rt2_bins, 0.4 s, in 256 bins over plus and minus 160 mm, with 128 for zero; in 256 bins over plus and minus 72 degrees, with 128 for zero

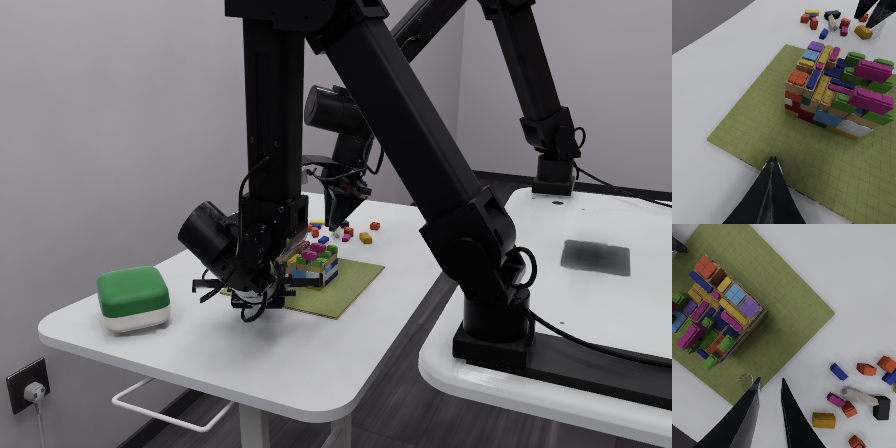R 317 -23 71, 21 19 -96, 68 -73 1, 18. L 346 155 16, 34 -75 -57, -91 -42 0, 0. Camera -72 841 409, 38 -86 -34, -91 -40 0

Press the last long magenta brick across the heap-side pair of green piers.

0 138 76 110 117 136 196 199 128 128 128 128 128 128 255
